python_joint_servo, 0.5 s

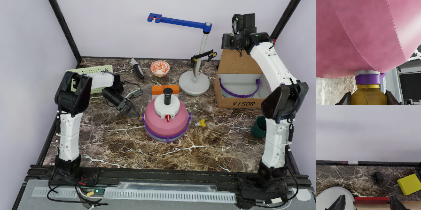R joints 17 125 132 -44 11 8, 590 -287 273, 80 0 -60, 0 -100 0, 57. L joints -19 128 86 -83 66 61, 258 147 96, -51 -80 -32, -49 -3 87, 41. Camera -198 36 863, 56 2 -83, 4 -100 0
right.servo_j([0.301, 2.186, 2.297, -0.765, 0.192, 0.132])
right.gripper.move(0.057)
left.servo_j([-0.324, 2.229, 1.505, -1.455, 1.160, 1.059])
left.gripper.move(0.041)

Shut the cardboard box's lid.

right.servo_j([0.294, 2.209, 2.312, -0.747, 0.186, 0.125])
right.gripper.move(0.056)
left.gripper.move(0.031)
